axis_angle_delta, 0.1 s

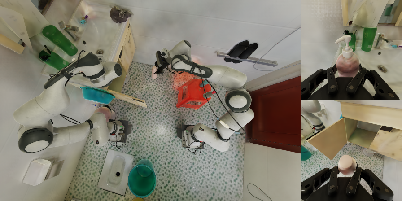R 544 24 741, -16 62 -76, 97 25 0, 53. L 429 530 931, 22 90 -38, 97 -24 0, 75. Camera 72 -1 1550, 23 5 -97, 7 -100 -3

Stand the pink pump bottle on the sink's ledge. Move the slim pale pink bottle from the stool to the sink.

right position: 0.1 -0.1 0.0; rotation: 0.81 0.58 -0.11 0.1; gripper: 1.2
left position: 0.2 0.6 -1.6; rotation: 0.58 -0.79 -0.19 0.6; gripper: 3.5
